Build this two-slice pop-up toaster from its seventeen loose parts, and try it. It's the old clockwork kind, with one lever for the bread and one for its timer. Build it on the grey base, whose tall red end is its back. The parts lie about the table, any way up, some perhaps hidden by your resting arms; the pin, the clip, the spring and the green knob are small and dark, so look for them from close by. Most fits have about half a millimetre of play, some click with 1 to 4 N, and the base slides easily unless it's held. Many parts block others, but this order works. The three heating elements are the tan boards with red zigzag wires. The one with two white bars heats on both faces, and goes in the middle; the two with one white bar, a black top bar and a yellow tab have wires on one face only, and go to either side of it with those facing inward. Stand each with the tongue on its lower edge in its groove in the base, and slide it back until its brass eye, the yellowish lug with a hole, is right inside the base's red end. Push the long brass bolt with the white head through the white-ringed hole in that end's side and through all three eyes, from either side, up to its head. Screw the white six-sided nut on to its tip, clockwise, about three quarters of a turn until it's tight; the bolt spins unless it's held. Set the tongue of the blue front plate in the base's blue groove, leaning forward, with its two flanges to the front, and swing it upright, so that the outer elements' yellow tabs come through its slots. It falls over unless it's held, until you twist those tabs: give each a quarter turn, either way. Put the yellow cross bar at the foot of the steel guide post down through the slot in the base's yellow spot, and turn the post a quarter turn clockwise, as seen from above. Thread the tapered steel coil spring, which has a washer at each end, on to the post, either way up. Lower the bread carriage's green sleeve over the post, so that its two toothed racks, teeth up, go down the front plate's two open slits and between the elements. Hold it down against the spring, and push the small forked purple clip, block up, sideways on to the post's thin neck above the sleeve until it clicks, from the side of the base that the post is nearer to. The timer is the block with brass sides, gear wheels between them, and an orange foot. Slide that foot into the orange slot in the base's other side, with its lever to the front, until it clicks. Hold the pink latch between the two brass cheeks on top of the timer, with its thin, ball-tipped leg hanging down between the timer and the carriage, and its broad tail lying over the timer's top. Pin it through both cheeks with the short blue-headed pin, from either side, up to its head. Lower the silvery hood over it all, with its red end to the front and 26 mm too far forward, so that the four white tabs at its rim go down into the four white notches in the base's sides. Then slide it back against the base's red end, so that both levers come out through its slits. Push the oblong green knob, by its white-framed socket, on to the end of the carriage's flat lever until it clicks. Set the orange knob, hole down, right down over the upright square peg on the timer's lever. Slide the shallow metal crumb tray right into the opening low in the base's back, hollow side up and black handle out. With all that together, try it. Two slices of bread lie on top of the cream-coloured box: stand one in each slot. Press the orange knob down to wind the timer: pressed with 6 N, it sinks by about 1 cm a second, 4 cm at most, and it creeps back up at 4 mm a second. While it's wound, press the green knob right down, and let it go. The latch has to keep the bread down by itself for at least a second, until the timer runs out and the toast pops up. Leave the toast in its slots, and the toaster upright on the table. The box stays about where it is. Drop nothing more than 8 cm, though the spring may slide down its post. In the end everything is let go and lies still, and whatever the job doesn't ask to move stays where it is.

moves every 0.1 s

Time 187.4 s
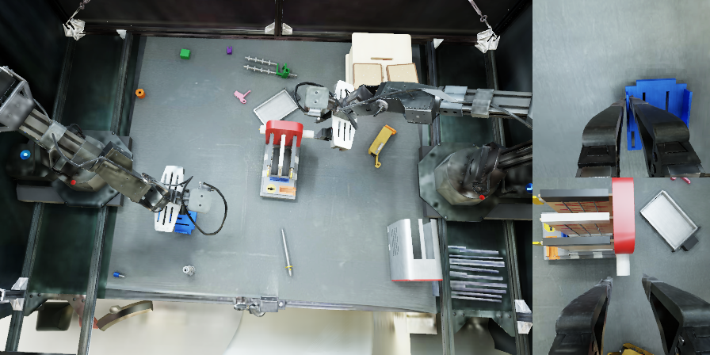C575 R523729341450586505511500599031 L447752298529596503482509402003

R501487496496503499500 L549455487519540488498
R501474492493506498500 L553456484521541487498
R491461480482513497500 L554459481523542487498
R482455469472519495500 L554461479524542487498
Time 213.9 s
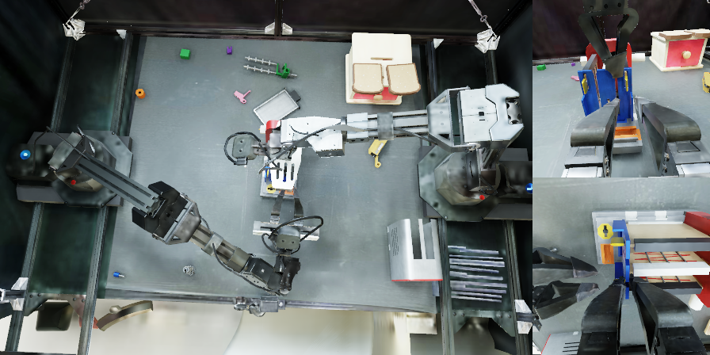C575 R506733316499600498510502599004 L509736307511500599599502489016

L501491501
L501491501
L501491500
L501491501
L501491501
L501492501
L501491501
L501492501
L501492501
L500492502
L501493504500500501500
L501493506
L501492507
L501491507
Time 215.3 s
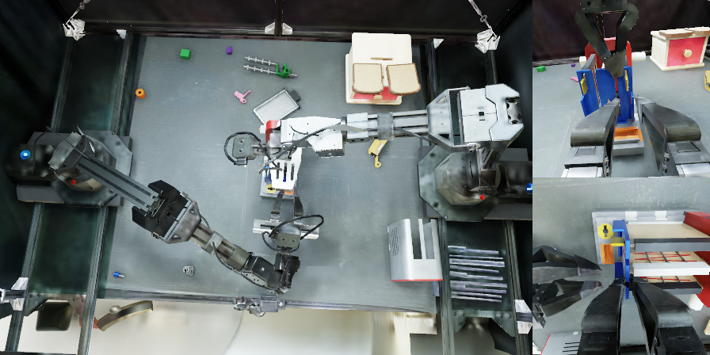C575 R506733316499600498510502599004 L509737308511499599599504489016

L502490507
L502490507
L502490506
L501490504
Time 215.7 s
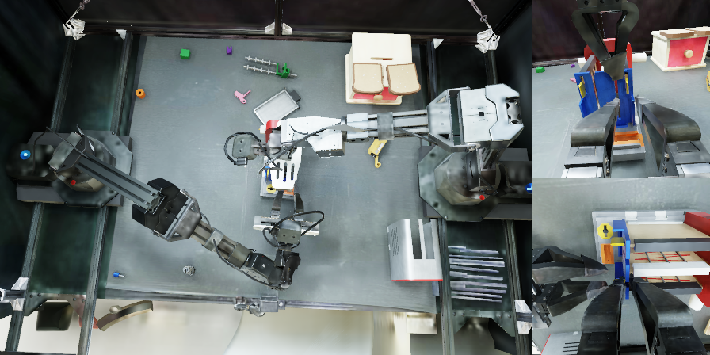C575 R506733316499600498510502599004 L509737310511499599599504489016

L501490502
L501490501
L501490500
L501490501
L501490501
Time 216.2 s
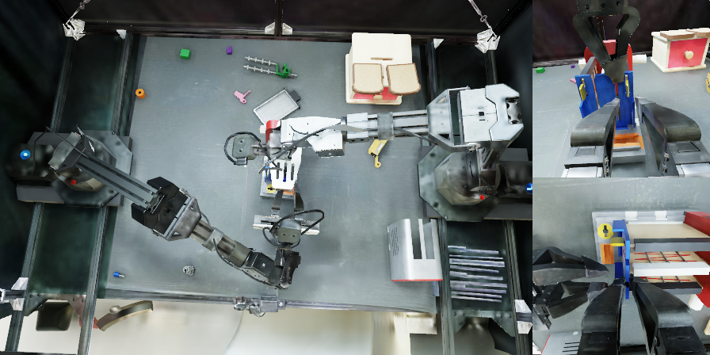C575 R506733316499600498510502599004 L509736310511499599599503489016

L501493501
L501495501
L501495501
L501495500
L501494501
L501495501
L501494501
L501495501
L501495501
L501495501
L501495501
L501495501
L501495501
L501495501
L501495501
L500496501
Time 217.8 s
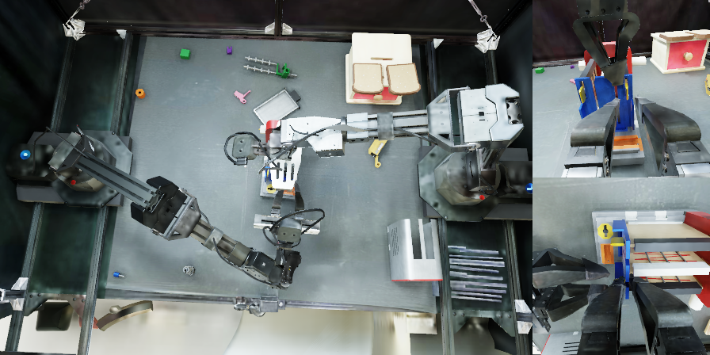C575 R506733316499600498510502599004 L509736311511500599599503489016

L500496500
L500498500
hold
L500498500
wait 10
L500500502
L500499504
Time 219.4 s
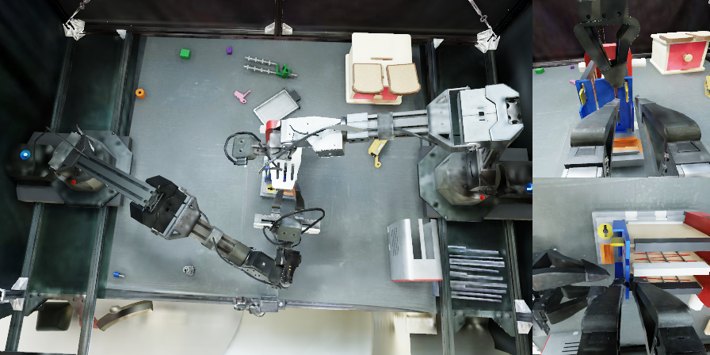C575 R506733316499600498510502599004 L509735311511500599599502489016

L500499507
L501500508
L500500505
L501501504
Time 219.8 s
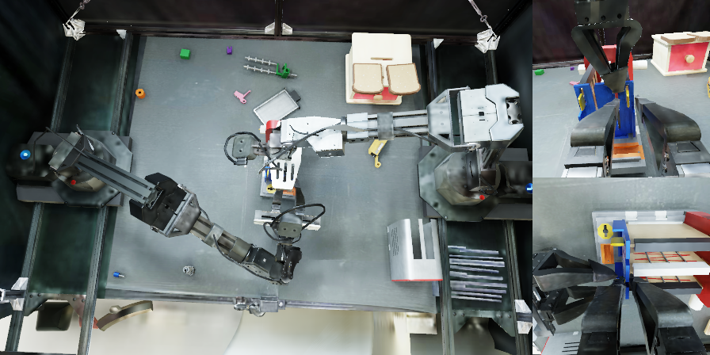C575 R506733316499600498510502599004 L509734313511500599599503489016

L501501505
L501501504
L500500505
L500500504
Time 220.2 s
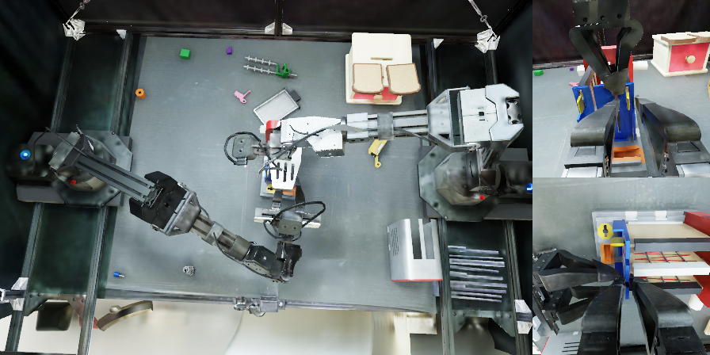C575 R506733316499600498510502599004 L509734314511500599599503489016

L500500503
hold
hold
hold
hold
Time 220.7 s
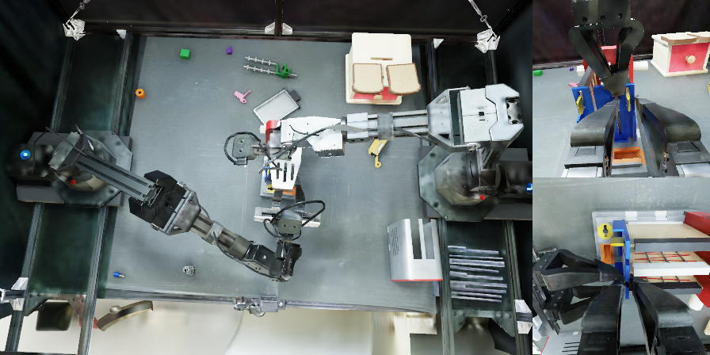C575 R506733316499600498510502599004 L509734315511500599599503489016

L500500500500499499484
L500500500500499499484
L500501500500500500494
hold
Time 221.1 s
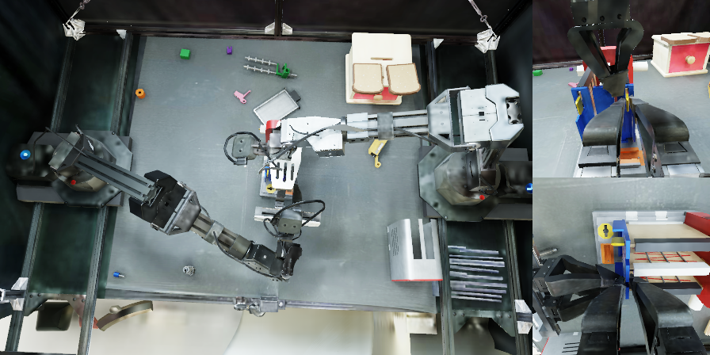C575 R506733316499600498510502599004 L509734315511500599599502489002

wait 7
L501502500501499513499
L501504499502500527499
L501505499503500534499
L501504500503500535498
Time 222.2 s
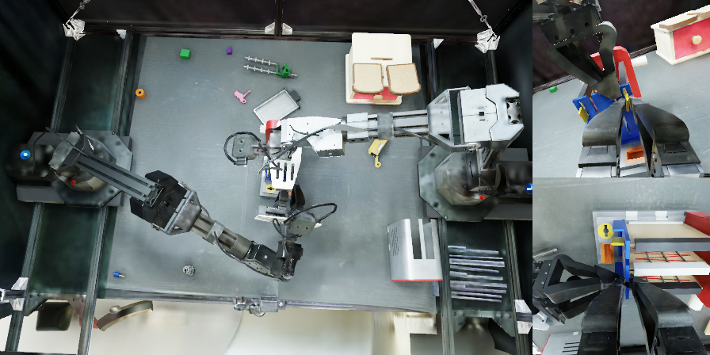C575 R506733316499600498510502599004 L509735315511500599594533490002

L501504499503500536498
L501504500503500536498
L501504500504500535498
L501503500504500535498
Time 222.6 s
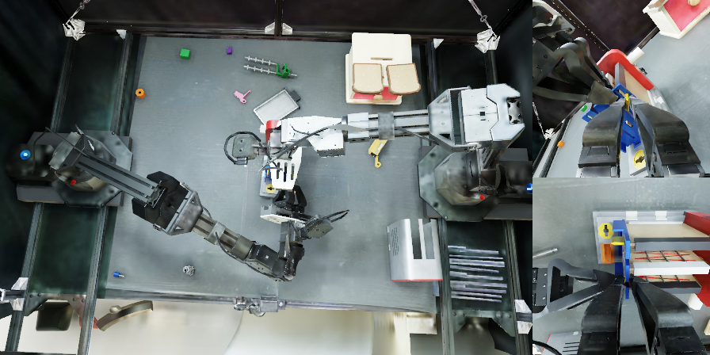C575 R506733316498600498510502599004 L509735315511501599569572492002

L501504500504500535498
L502504499504500535498
L502504499503500535498
L501505500503500535498
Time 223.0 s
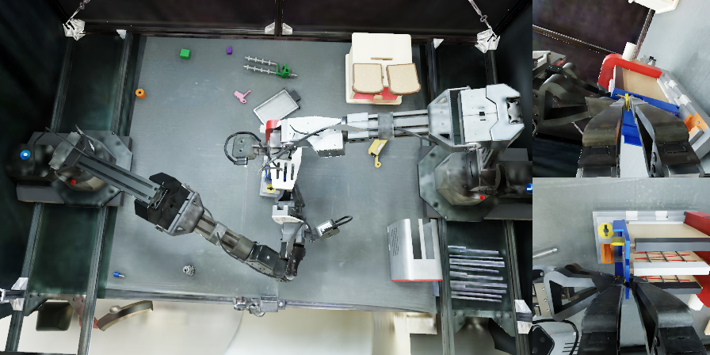C575 R506733316499600498510502599004 L509735315510500599535594496002

L501504500503501535498
L501504500503501535499
L502505499502500522499
L501505499502500509499
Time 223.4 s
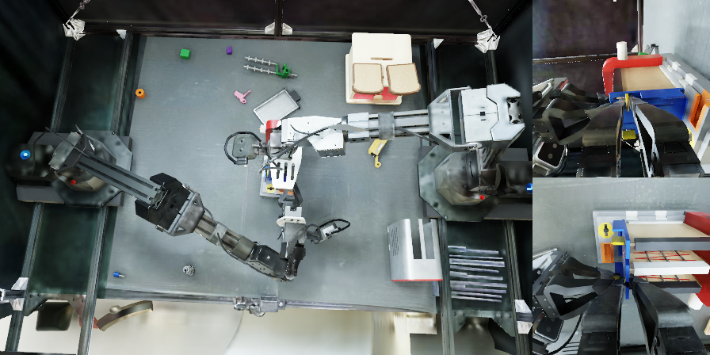C575 R506733316498600498510502599004 L509735315510501599497600499002

R500502500 L501502500
R500502500 L501501500
hold
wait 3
R500502500
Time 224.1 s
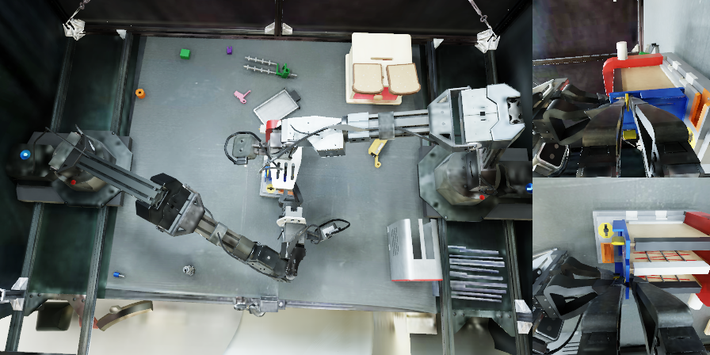C575 R506733316498600498510502599004 L509735315510500599495600500002

R500502500
R500502500
hold
L500501500499501499514
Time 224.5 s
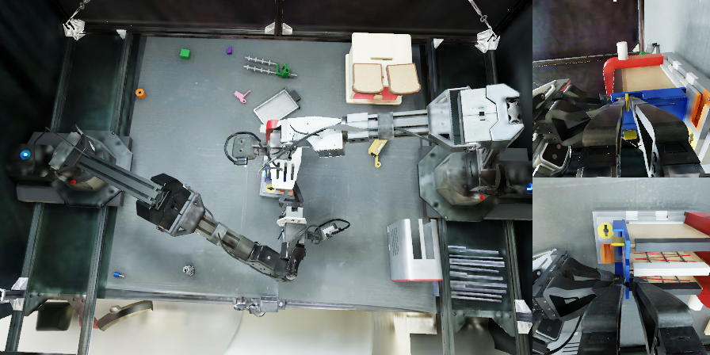C575 R506733317499600498510502599004 L509735315510500599494600501004

L500501500499501499512
L499502492500501499509
L497504487
L497506483499500500500
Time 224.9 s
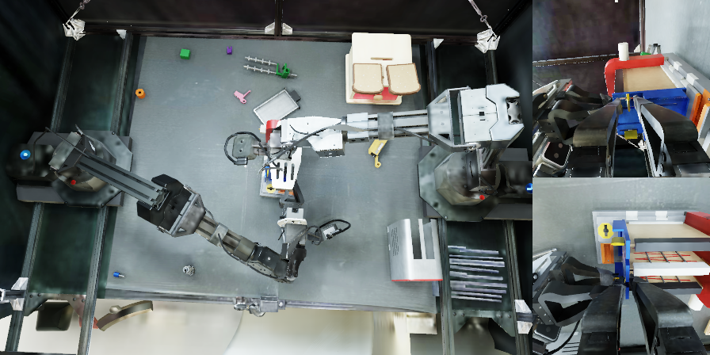C575 R506733317499600498510502599004 L510734314510499599494600502013

L497506485
L497505485
L497504487
L498504487
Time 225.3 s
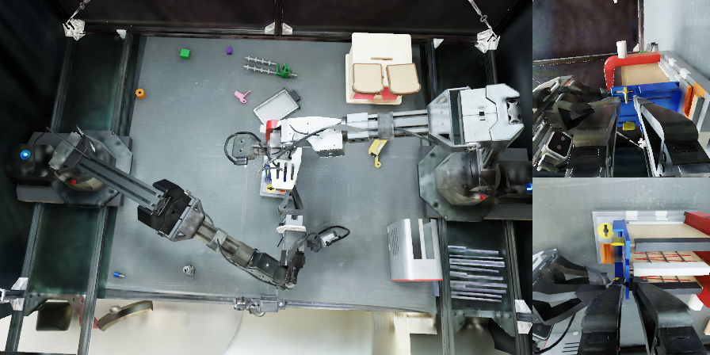C575 R506733317499600498510502599004 L509735310510499599494600501013

L498503488
L498504490
L498503493
L498503495
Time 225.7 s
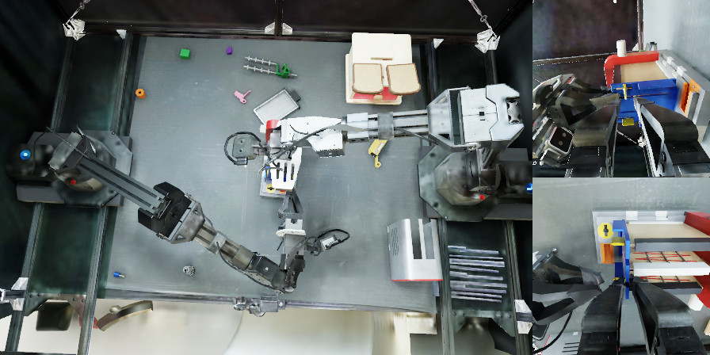C575 R506733317499600498510502599004 L509735308510499599494600501013

L499501499
L500499503
L499499502
L499498501
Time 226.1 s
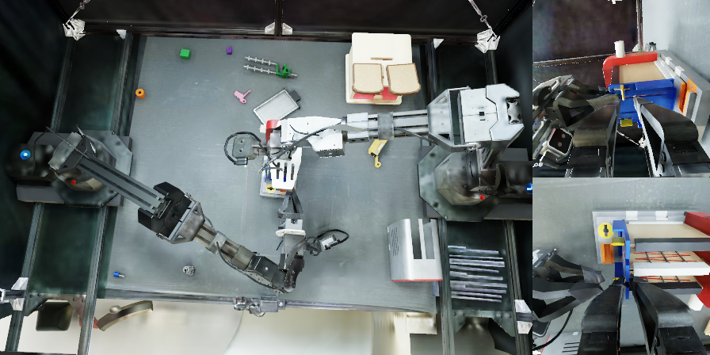C575 R506733317499600498510502599004 L509736309511499599493600502013

L499496500
L499496500498500497500
L499496500498500497500
L499496500
L499496500
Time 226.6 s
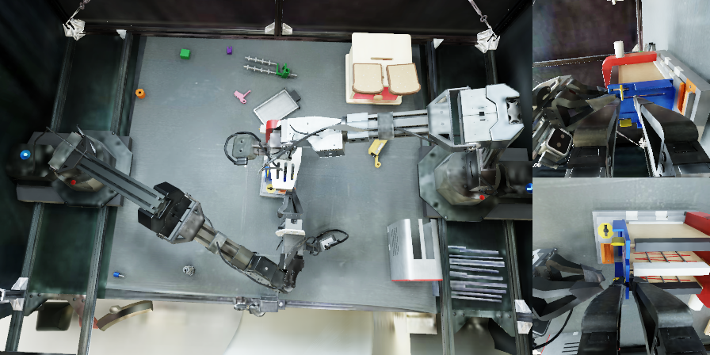C575 R506733317499600498510502599004 L509736309511499599493600502013

L499495500
L499495500
L499495500
L499495500
L499495500
L499495500
R500500499500500500514 L499495500
R499500499500500500507 L499495500
R497491499 L499496500
R495481499500500503500 L500497500
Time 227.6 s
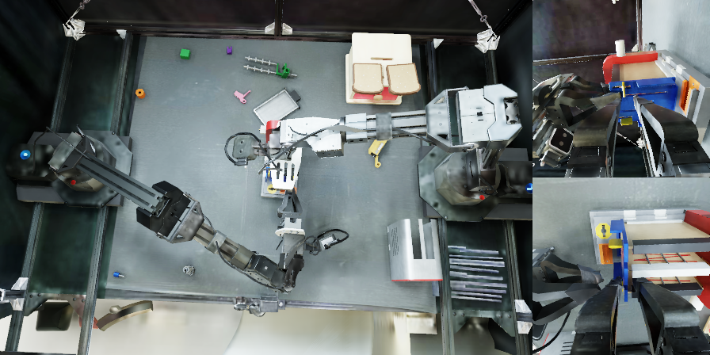C575 R507734317501600499510501600010 L509735309511500599494600501013

R495475499500500503500
R494471499499501504500
R493468499499501505500
R493467499500501505500
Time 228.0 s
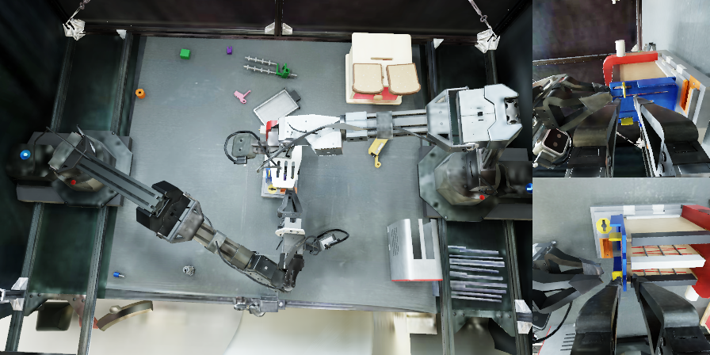C575 R507731317503600499510501600010 L509735309511500599495600500013

R494473500500500505500 L499489490498500500500
R496481499500500505500 L498478480496500500500
R496484499499500505500 L493460468488501501500
R496485499499500505500 L488448458480503501500
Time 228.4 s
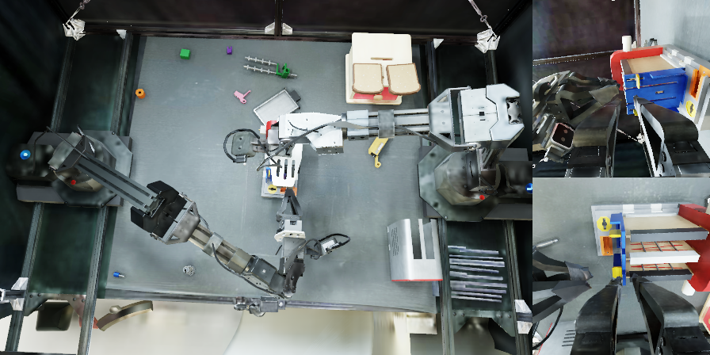C575 R507728317503600499510501600010 L507727304510509599493599492013

R508485498505506500500 L481441454472506502500
R521485497512511496500 L475440456468507503500
R532483497522517493500 L468441459466510504500
R538481496529521493500 L463445462465512506500
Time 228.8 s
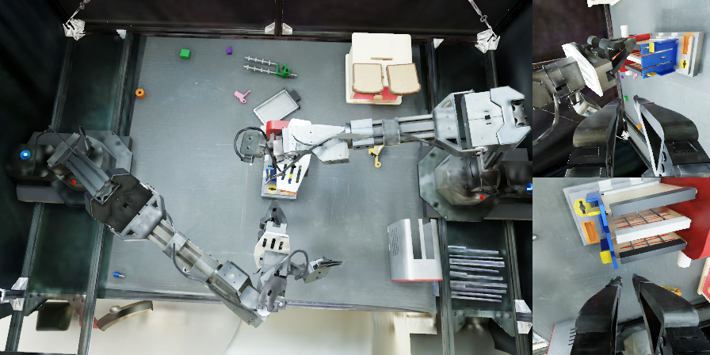C575 R516727318515598516526481595010 L498705290517546587487589455013

R532477500535524497500 L458449464465514506500
R525474505539524502500 L453452466466516506500
R511472506541523509506 L448456474465517507500
R501474505542522513506 L444458480464517508500
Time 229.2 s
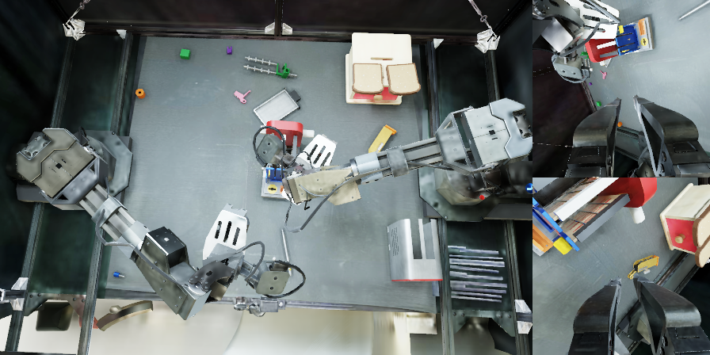C575 R524721319525584549548446568012 L483688281525576560474565429013

R486478500542519519500 L443469502462513508500
R475479495541517524500 L444480521461509508500
R461486487539514529500 L460503544467498507500
R452492482538512533500 L474522556473490508500
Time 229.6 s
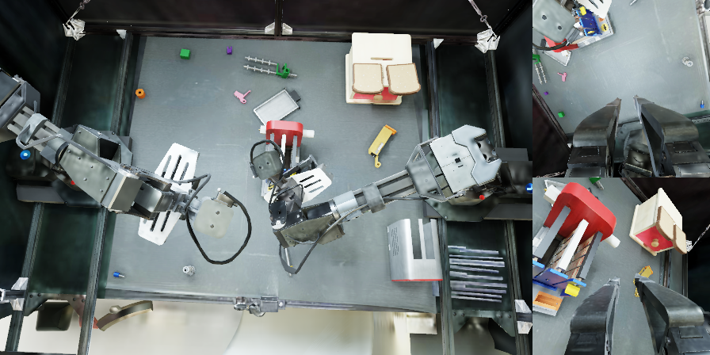C575 R516717319523551583576438517016 L461678292522597514465521409013

R448504477536508535500 L485538557482485508500
R447513474534506537500 L491543554487483507500
R457519475530503535500 L494542546491484507500
R467521477526502533500 L496541540493486507500
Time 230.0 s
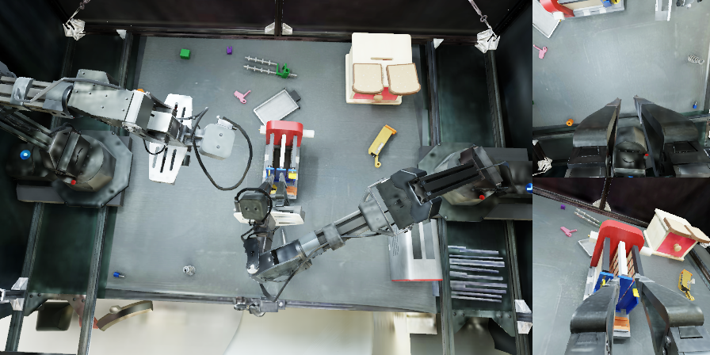C575 R500726312516520597595469491016 L457689312514599503486505401013

R477519483521500528500 L497535531495489506500
R484516486517499524500 L498530525496491505500
R490509494512498518500 L500522513498496504500
R494505499509498514500 L503515504499499503500
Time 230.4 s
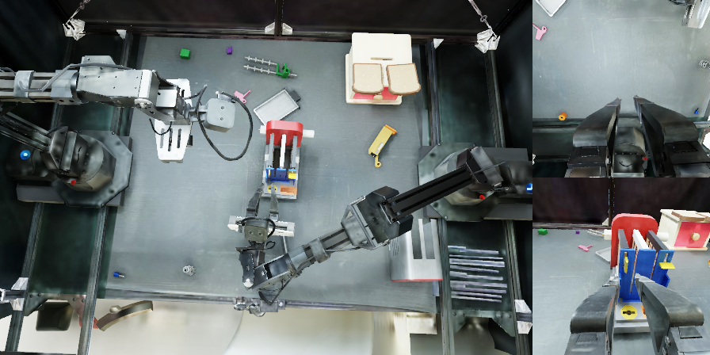C575 R495735310513502599599493487016 L455696321511599501498501400013

R496497500504498510500 L505510499499502503500
R497493498501499506500 L506509497499502503500
R497490497500499505500 L505509497499502503500
R498490497500499504500 L505509497499502503500
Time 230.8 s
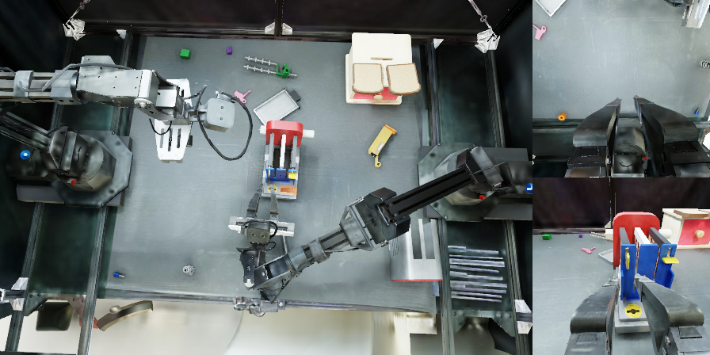C575 R495737310512500599599497488016 L455696321511599501498501400013

R498490497500499504500 L505509497499502503500
R498490497500499504500 L505509498499502503500
R498490497500499504500 L505509498499502503500
R498490497500499504500 L505509498499502503500
R498490497500499504500 L505509498499502503500
R498490497500499504500 L505509498500502503500
R498490497499499504500 L505509498500502503500
R498490497499499504500 L505509498499502503500
R498491498500500503500 L505509498499502503500
R498490498500500503500 L505509497499502503500
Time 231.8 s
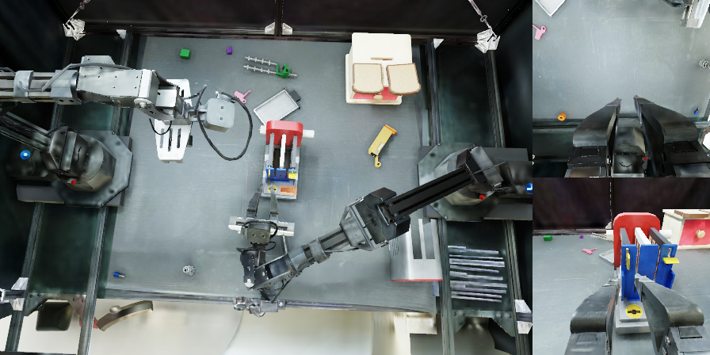C575 R495736310512500599599497488016 L455696321511599501498501400013

R498490498499500503500 L505509497499502503500
R498491498499500503500 L505509498499502503500
R498491497499499503500 L505509498500502503500
R498491497499499503500 L505509498500502503500
R498491498499500503500 L505509498499502503500
R498491497499500503500 L505509498499502503500
R498491497499500503500 L505509498499502503500
R501491498499499503500 L505509498499502503500
R504491500499498503500 L505509497499502503500
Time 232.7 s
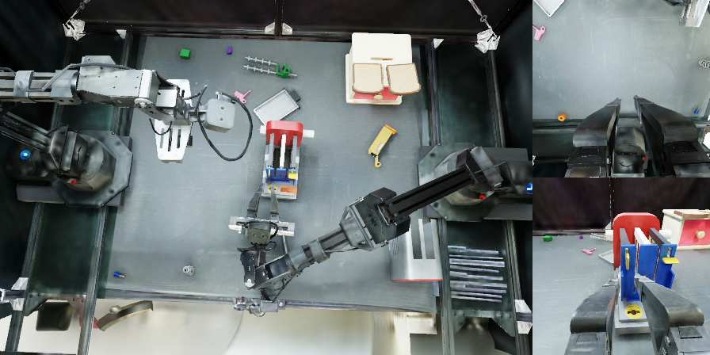C575 R495737310511499599599497489016 L455696320511599500497501400013

R503490499499498504500 L505508498500502503500
R500485500499498504500 L505508498500502503500
R499485502499499504500 L505508498500502503500
R498486504498499504500 L505507499
